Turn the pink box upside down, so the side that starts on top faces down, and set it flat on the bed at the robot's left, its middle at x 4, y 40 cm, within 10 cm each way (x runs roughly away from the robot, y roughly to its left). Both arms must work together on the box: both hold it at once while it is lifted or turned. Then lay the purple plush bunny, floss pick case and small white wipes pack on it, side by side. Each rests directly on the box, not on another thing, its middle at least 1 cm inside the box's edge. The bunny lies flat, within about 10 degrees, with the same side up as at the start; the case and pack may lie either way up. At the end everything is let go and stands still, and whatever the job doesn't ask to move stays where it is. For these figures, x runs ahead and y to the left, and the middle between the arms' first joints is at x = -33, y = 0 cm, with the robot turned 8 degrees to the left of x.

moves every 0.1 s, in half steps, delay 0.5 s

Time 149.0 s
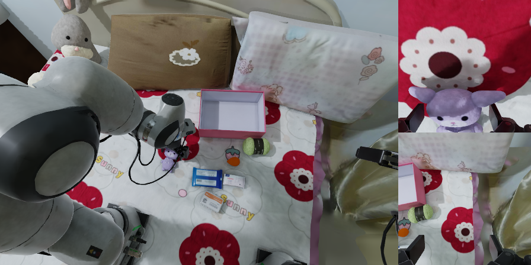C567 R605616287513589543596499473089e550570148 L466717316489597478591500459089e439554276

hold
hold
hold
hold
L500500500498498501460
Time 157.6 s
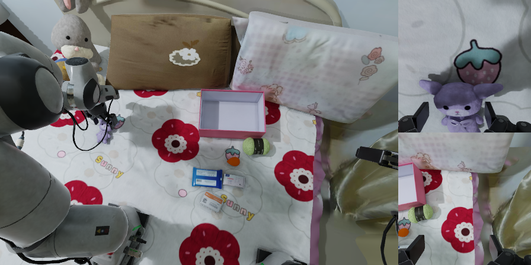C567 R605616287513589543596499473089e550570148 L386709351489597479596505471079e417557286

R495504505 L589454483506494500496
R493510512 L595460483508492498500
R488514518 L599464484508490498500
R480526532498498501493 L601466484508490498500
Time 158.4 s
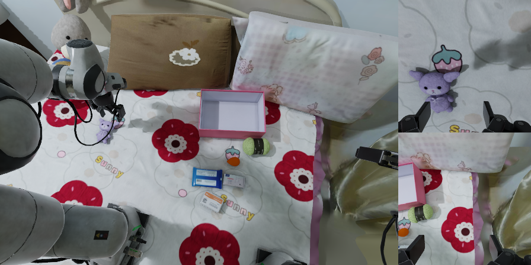C567 R605617287513590543596499474089e550570149 L403691351491598483596504471075e421550271

R458544561499496504500 L574478489510490499500
R452552570499496504500 L586476490512490497500
R460544558 L572480491510492499500
R458548561497496505493 L577478492510492499494
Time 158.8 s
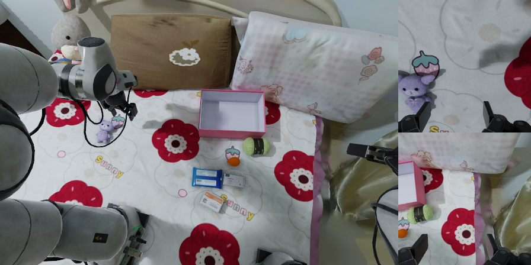C567 R602622292513590541597497476083e552566152 L419686350493599487597503474075e422548264

R457548565497496505493 L578478492512490499494
R451552573497496505493 L589476493514490496494
R458540561 L571480494510490497500
R457540565497496503500 L572478491510490497500
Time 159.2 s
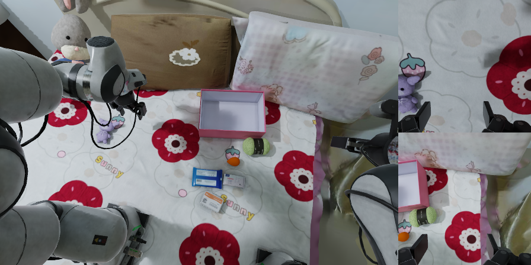C567 R598628300512590541598497478083e555560158 L430683349495599491597503477075e423547259

R456540569497496503500 L577478492512490497500
R451544579497496505500 L587476494514490496500
R457536565497498505500 L573480493510492499500
R458542569497496505494 L575482493510490499500
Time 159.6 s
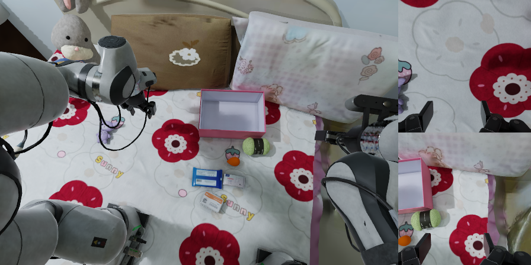C567 R593636307511591540598497481076e558554167 L441680349497600495598502479069e424546256

R457544571497496505494 L579482494512490497500
R452548579497496505494 L590482495514488496500
R457538565 L571486494510490497500
R458542567497498505500 L575488493510490497495
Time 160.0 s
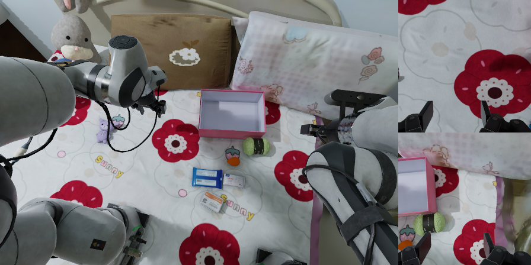C567 R588642315510592538599496484076e561549178 L452677349498600499598501481069e425546253

R457546571497496505500 L580490496512490497495
R454550578 L591488499514490496495
R463540564499496502500 L576492497510492497500
R465546565498496501493 L578498498510492497500
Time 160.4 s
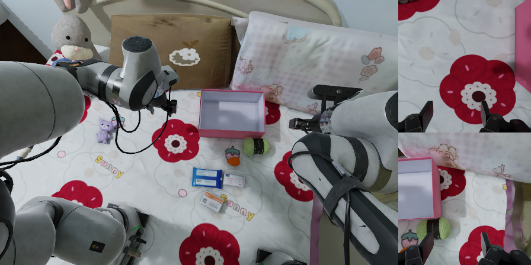C567 R584648322509592537599496486070e563545188 L461675348500600503599501484069e426546251

R470550568498496499493 L581502501510490497500
R468558575498496499493 L592506505512490497500
R475546562 L576510507508492498500
R479554563498496501495 L575524509508494498493
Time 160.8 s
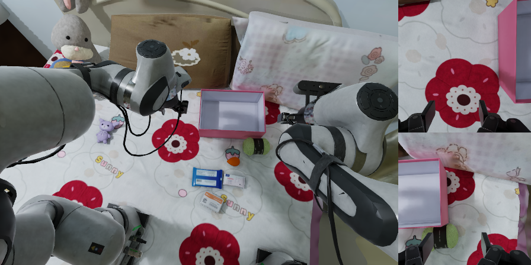C567 R578655330507593536599498488070e565543201 L472674347501600508599500487064e427546250

R486560564498496499495 L572536516506494500493
R486564566 L574546520508494500493
R486576566498498501491 L570562523506494500490
R488582563498498501491 L564574524504496501490
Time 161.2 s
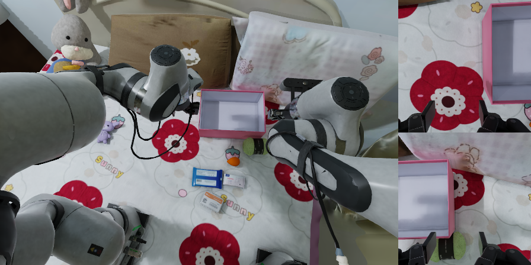C567 R572662337506594535600498491063e567544213 L482673346503599512599498490064e429546250

R492574556501498502491 L552574524502496501490
R499568550500500500486 L540574525502496501488
R505556542502500499487 L531568525502498501488
R507546535502500499488 L526562522502498501489
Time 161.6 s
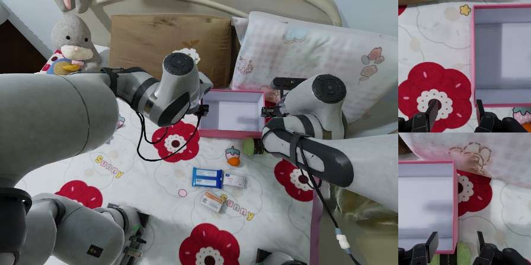C567 R570671344505594533600497493057e570546226 L491675345505599516600497492057e431546253

R503536528 L522552521
R498528525 L518544522
R497522521 L516538521
R497518519 L516534521
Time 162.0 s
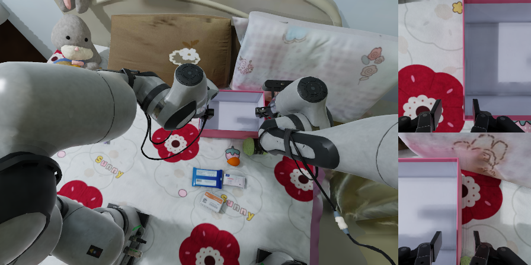C567 R568684351504595532600498494035e574551239 L496685347504598517600497493036e435548262

R499516519 L517534518
R500514516 L517532516
R500514516 L519532516
R500514516 L519532516
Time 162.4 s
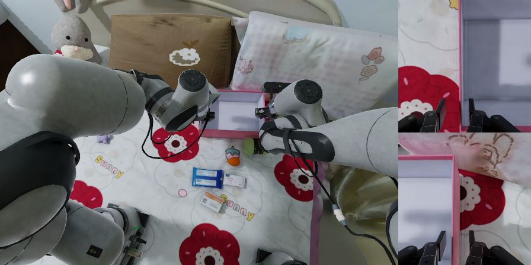C567 R569689353504595532600498494036e575554245 L496690348504598517600497493035e437550267

R500510515 L518526514
R497506513 L518522514
R499502513 L518518512
R499500511 L518516512
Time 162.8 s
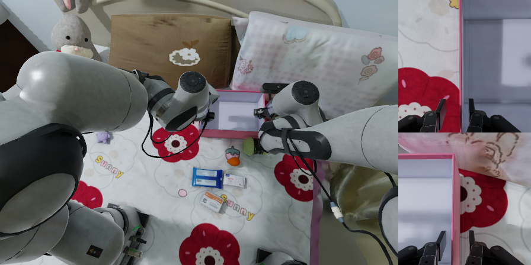C567 R569691354504595532600498495036e576555247 L496693348504598517600497493035e438551270

R499498511 L518516512
R499498511 L517516510
R498500509 L515516509
R499500504 L510514508
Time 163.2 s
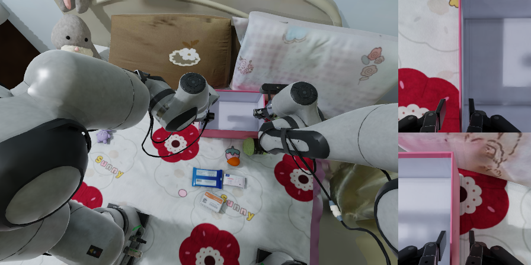C567 R569693355504595531600498494036e576556249 L496694349504598517600497493035e439552271

R501502502 L505508505
hold
L498496501
L498494499
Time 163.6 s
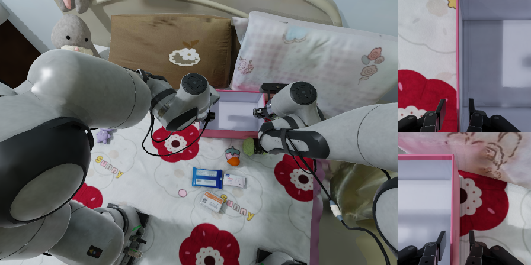C567 R569693356504595532600498494036e575556249 L497695350504598518600498494035e439552272

L497494497
L497494497
L497494497
L497494497
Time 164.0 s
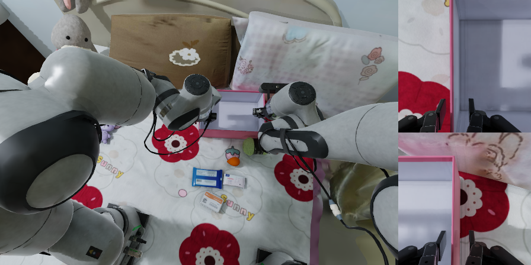C567 R569693356504594533600497494036e575556250 L499697351504598518600497494035e441553275

L497494497
L497494497
L497494497
R500498500500500500464 L497494497500500500464
R500498500500500500464 L497494497500500500464
R500498500500500500466 L497496497500500500465
R500498500500500500482 L497498495498500501481
R499500498500502500495 L497500495498500501495
R499500498500502500495 L497500495498500501495
R499500498500502500495 L497500495498500501495
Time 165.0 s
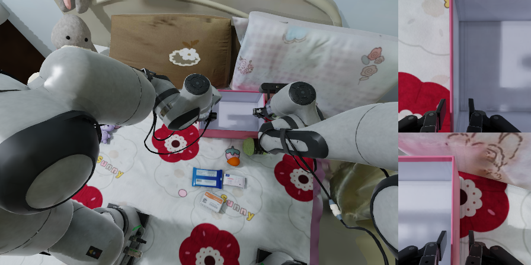C567 R569693356504594533600497494026e575556250 L499697351504598518600497494027e441553275

L497500495
L497500495
L497500495
L497500495
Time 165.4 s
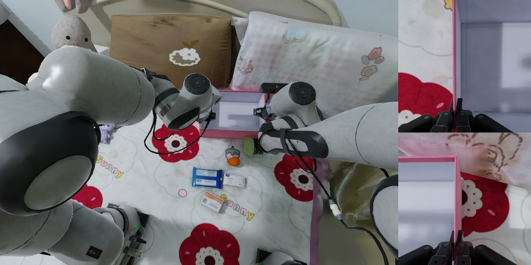C567 R569693356504594533600497494005e575556250 L499696351504598519600497494005e441553275

R498494501 L495496495
R496490501 L493492498
R495476503 L490478503
R491464506 L487466507
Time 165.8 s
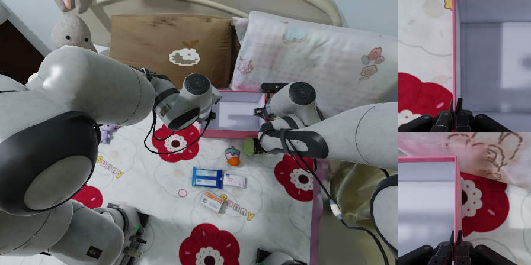C567 R569693356504594533600497494005e575556250 L499696351504598519600497494005e440553274

R482442509 L476446512
R472424510 L467430515
R453410508492500500495 L446414516496504499495
R437402506486502502495 L432402516490504501495
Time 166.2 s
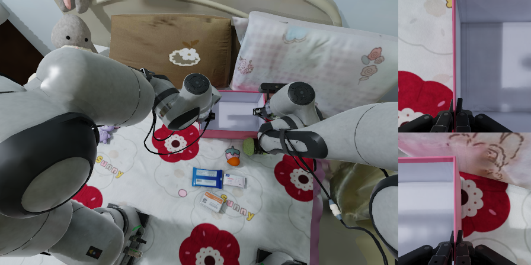C567 R568693356504594533600498494005e575556249 L498696350503598518600498495005e440553273

R421404506476502504495 L416398518482504503495
R411410507469502508495 L406396521476506504495
R414428502463502510495 L408408520469506506495
R419444499459502511495 L414422519465506507495
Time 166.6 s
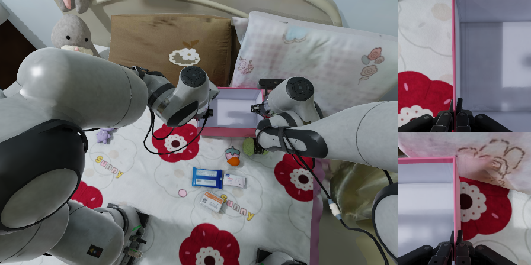C567 R565687358505594533600497494005e574555247 L495690352503599516600498495005e438551269

R440464499466502511495 L437444519469506506495
R438482492462502512495 L435460513465506507495
R431496483457502516495 L429468506458506507495
R447504487464502514495 L444480508466506505495
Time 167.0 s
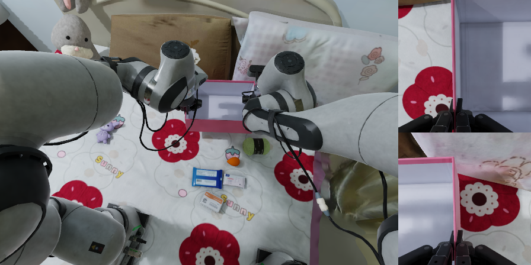C567 R551673358504598521600497492005e570552243 L481674352501600504600499494005e432547259

R445510481462504514495 L442488507464506505495
R443516472460506515495 L440494501462506506495
R451516470464506514495 L449498501464506505495
R443516465464506514495 L442500499462506506495
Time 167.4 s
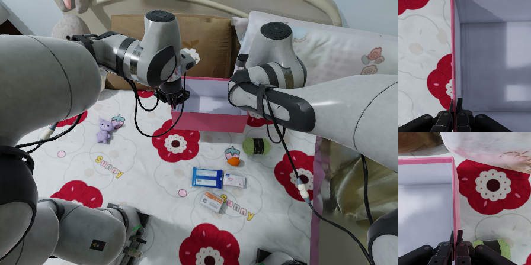C567 R540667354502600503599498490005e568554246 L470665350497599487600502491005e430547258

R437516459460508513495 L435500496460506506495
R442514461464506512495 L440500499465506507495
R435514459462508514495 L434500501463506508495
R429514457460508515495 L428500500461508508495
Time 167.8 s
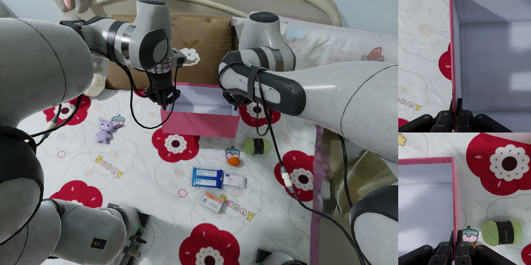C567 R532668348498599485599500489005e567558251 L462662345493595470599503489005e429548263

R434514460464508514495 L433500505465508509495
R429514457462508514495 L429504504464508512495
R423514452460508515495 L424506503462508512495
R431512456464508514495 L431506506466508511495
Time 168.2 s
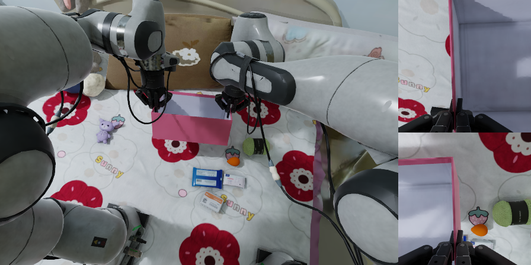C567 R525669342495595470599501487005e566561256 L455661340491589456599503487005e429549268

R426512455462508512495 L427508505464510512495
R421510451458508513495 L422508502462510512495
R428508455462508514495 L429508504466510511495
R423508452460508515495 L424510503464510512495
